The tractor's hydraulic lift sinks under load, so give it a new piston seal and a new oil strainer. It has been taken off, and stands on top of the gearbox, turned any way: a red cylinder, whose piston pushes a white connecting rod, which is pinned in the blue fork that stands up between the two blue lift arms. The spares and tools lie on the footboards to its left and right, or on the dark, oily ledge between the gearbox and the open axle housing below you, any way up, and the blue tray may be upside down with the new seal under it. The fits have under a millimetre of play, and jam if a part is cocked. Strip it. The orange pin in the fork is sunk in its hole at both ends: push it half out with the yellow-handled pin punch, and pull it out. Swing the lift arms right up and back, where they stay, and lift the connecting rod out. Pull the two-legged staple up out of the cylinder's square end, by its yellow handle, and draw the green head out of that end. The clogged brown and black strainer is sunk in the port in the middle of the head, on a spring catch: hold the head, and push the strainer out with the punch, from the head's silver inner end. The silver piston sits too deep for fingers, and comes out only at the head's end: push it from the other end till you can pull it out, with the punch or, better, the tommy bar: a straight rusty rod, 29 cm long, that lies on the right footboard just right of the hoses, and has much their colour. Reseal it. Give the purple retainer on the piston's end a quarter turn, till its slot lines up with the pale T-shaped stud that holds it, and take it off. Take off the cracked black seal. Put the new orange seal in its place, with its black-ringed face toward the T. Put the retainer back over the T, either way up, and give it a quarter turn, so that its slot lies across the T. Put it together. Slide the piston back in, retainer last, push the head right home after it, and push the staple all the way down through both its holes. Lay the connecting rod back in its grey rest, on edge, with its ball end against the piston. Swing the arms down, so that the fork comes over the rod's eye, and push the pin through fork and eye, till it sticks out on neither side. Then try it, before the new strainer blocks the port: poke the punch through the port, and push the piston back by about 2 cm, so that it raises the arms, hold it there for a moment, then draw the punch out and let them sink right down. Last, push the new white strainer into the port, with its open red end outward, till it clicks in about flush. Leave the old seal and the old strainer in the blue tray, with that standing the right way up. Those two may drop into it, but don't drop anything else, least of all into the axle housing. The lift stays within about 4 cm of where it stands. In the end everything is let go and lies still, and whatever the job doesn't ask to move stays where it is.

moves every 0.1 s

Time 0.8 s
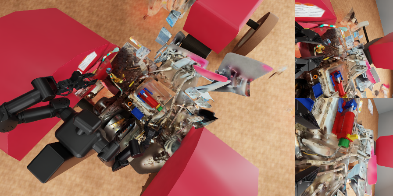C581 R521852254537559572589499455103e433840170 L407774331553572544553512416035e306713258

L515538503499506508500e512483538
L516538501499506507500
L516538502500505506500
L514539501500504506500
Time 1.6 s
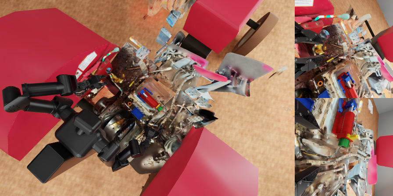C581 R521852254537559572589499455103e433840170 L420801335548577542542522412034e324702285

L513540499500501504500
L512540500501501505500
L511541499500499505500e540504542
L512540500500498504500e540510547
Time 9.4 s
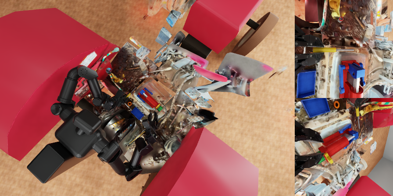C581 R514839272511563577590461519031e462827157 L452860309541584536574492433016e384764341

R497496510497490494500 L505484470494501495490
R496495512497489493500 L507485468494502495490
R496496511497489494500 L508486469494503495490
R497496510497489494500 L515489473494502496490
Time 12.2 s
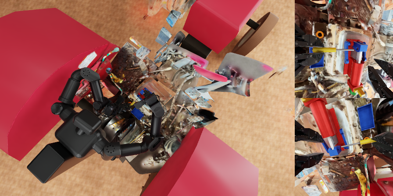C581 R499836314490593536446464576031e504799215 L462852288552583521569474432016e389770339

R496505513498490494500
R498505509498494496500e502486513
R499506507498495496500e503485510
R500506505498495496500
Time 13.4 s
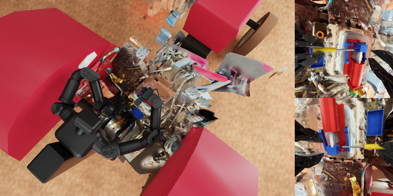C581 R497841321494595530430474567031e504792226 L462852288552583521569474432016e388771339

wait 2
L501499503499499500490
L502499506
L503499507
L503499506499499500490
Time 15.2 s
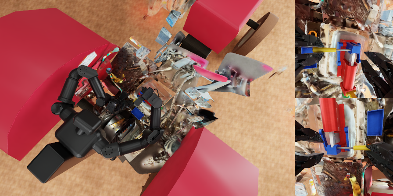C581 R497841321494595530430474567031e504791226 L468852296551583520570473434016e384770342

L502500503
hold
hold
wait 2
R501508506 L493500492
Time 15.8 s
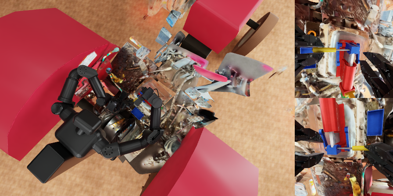C581 R498841321494595530430474567031e504792226 L468851296552583520570473434016e383771342

R502515511 L486500485
R501512508 L487502486
R500510504 L489503488
R500510503 L489501489
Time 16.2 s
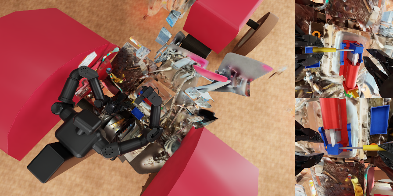C581 R498846324494595531430474567031e502792229 L464851292552583521570472434016e385772341

R498511502 L488502487
R498509501 L491502490
R499509501 L495502494
R499508501 L497502497
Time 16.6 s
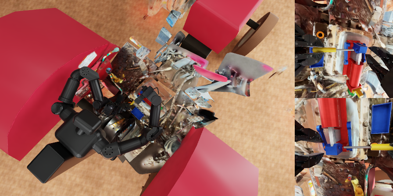C581 R498849325494595531430474567031e502793230 L462851289552583520570473434016e386772340

R499508501 L499502499
R499507501 L499502499
R499508501 L499501500
R498508501 L499501500
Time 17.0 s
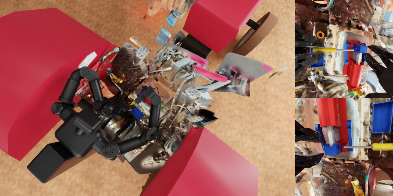C581 R498851326494595531430474567031e501794231 L462851288552583520570473434016e386772340

R498506500
R499503499501500500469
R500502499501500500469
R501501499500501501479
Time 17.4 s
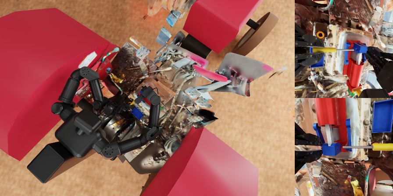C581 R497852326494595531430474566011e501795230 L462851288552583520570473434016e386772340

R501500499500501501490
R501500499500500500490
R501500499500500500490
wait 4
R504500503
R508500507
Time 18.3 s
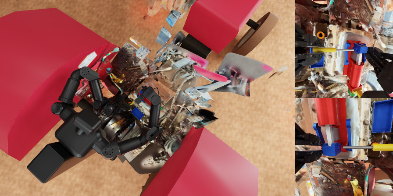C581 R498852327493595531430473566011e501794231 L461851288551583520570473434016e386772340

R511500510
R510500509
R506499507
R503498505
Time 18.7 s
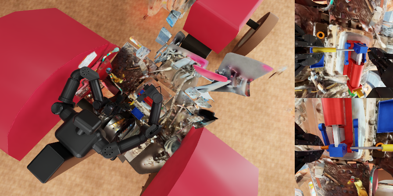C581 R501852330494595531430474567011e499792235 L461851288551583520570473434016e386772340

R501493503
R500488502
R507488499496505498490
R514490496491509495490
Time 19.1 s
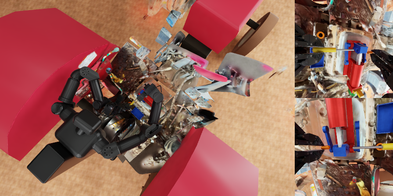C581 R504849329498596527433479571011e499790236 L461851288551583520570473434016e386772340

R519491491490511495490
R522490488491511495490
R528494483492511496490
R529496481493511497490
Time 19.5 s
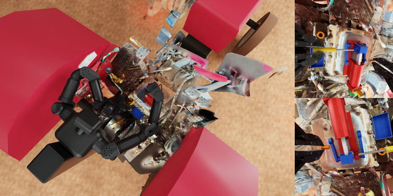C581 R512846324506599515443491581011e499787238 L461851288551583520570473434016e386772340

R524498484494509498490
R522506485496509497490
R523513483497511496490e508498485
R521516482497509496490e509498484
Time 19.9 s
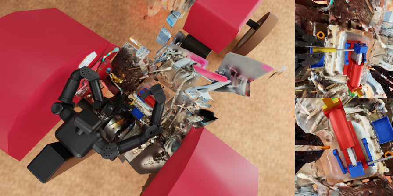C581 R522848317512599508456498590011e501786235 L461851288551583520570473434016e386772340

R517518485499507497490
R512520490501507498490
R508522489500506499490
R505518491500504499490
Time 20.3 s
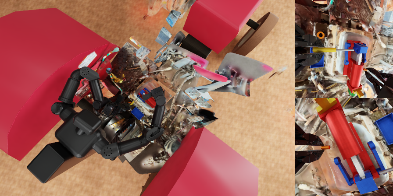C581 R529856312516598506465500594011e503789230 L461851288551583520570473434016e386772340

R504513494
R501511497
R499510499
R499510499
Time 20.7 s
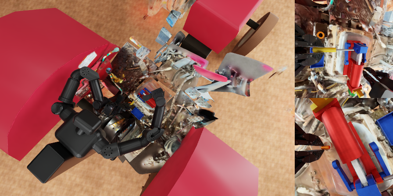C581 R529860311517598506466500594011e503790228 L461851288551583520570473434016e386772340

R499509499
R499508500
R499508501
R499507501
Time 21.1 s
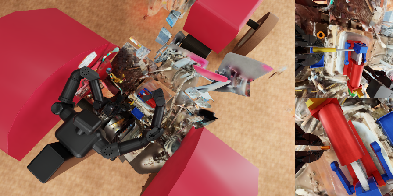C581 R530862311517598506466500594011e503791228 L461851288551583520570473434016e386772340

R498507500e501497500
R498505500
hold
hold
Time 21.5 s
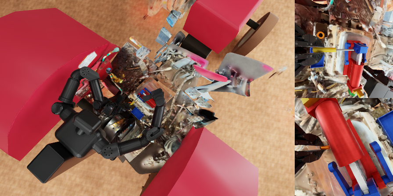C581 R529864311517598506466500594011e503791228 L461851288551583520570473434016e386772340

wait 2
R500501500501505500490
R501502499502509500490
R499506498501505500490
R499507499
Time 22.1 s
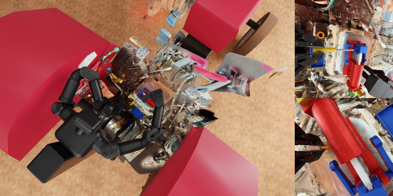C581 R530865311517598506473499596011e503792227 L461851288551583520570473434016e386772340

R499505500
R499505500
R499507500
R499506500
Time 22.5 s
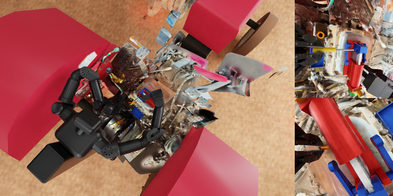C581 R530866311517598507473498596011e503792227 L461851288551583520570473434016e386772340

R499507499
R499507499
R499507499
R500500500
hold
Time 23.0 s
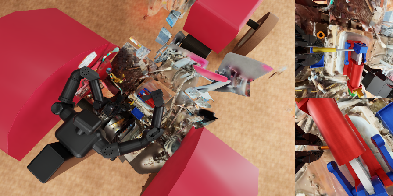C581 R530867311518598507473498596011e503793227 L461851288551583520570473434016e386772340

hold
hold
hold
R499501500500500500520 L490495489499503501490
R499501500500500500520 L481490478498506502490
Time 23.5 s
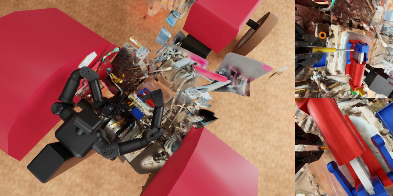C581 R530867311518598506473498596018e503792227 L459850285551584518568473432016e386772340

R500500500500500500516 L485490482498505502490
R498492499500500500506 L485499482498505503490
R497484499 L481507478498506505490e507496496
R498481500 L479510476498506505490e509497495
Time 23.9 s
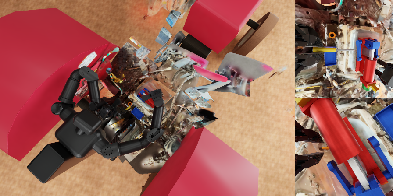C581 R528864310517598506473499596029e504792226 L451851277547587511564474428016e387771340

R498477500 L490504488499503502490
R497473499 L497501497
R495473510504506504525
R493476519507511508525
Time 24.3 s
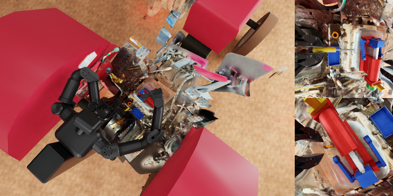C581 R526855312514599508479495598041e505789225 L450852275546588510563475427016e388770339

R491481519507513511518
R490484515506513512507
R490488511505512512500
R488490509504512513500e501497499
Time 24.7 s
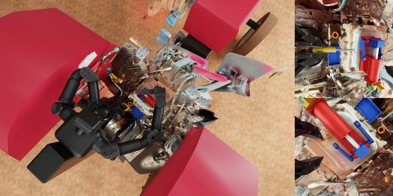C581 R521849318498599515498485599053e504789226 L450851275547588510563475427016e388770339

R488490507504512513500e502496497
R492489505504511512500
R490490505504511513500
R489491505503512513500
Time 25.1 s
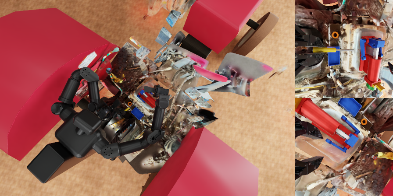C581 R517845320484597520515482597054e505789225 L450851275547588510563475427016e388771339

R487491505503511513500
R486491504504511514500
R485492503504511514500
R484493501503511514500
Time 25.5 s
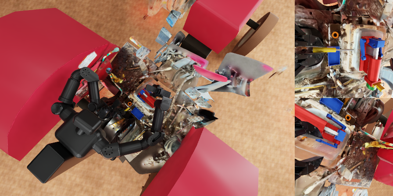C581 R510841322467590529537483592054e505792222 L450851275547588510563475427016e388771339

R482494500503511513500e503505484
R482495499503511513500e503506481
R483499494503511513500
R482502493504511514500
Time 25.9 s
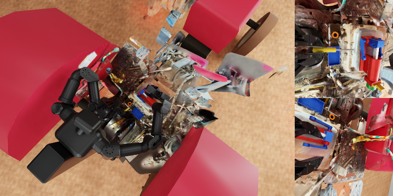C581 R503838323457582539552487585054e506794216 L450851275547588510563475427016e388771339

R484507489503510514500
R486509488503508512500
R492508490502506508500
R495508492501505506500
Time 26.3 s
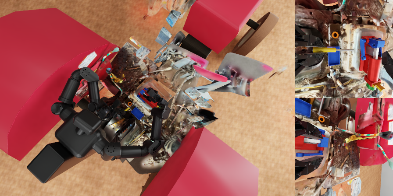C581 R496841319449571548563494577054e505800206 L450851275547588510563475427016e388771339

R495507494501504506500
R496507494501503505500
R498506495501503503500
R498504495501503503500
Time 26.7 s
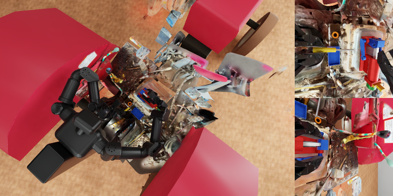C581 R495843317446567551567497574054e504803202 L450851275547588510563475427016e388771339

R498504495500502503500
R498504496500502503500
R498504497501502503500
R499503497
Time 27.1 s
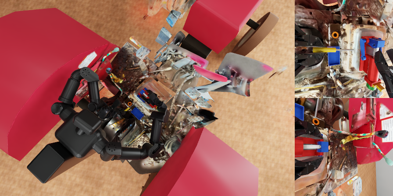C581 R493845316444564553569499573054e504804200 L450851275547588510563475427016e388771339

R500502498
hold
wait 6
R494507505
R488515510499501500500
